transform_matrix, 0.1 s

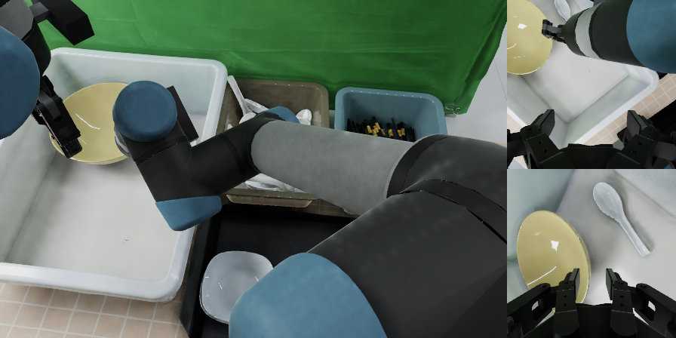R 472 284 138, 40 35 -85, -65 -54 -53, 32. L 334 303 351, 0 -2 -100, -64 -77 1, 85. Camera 4 -2 792, 57 8 -82, 14 -99 0
right matrix: 0.646 -0.650 0.400 0.472 -0.763 -0.545 0.348 0.284 -0.008 -0.530 -0.848 0.138; gripper: 0.032
left matrix: 0.772 -0.636 -0.003 0.334 -0.636 -0.772 -0.016 0.303 0.008 0.014 -1.000 0.351; gripper: 0.085

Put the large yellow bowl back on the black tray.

right matrix: 0.712 -0.585 0.388 0.478 -0.702 -0.594 0.392 0.305 0.001 -0.552 -0.834 0.119
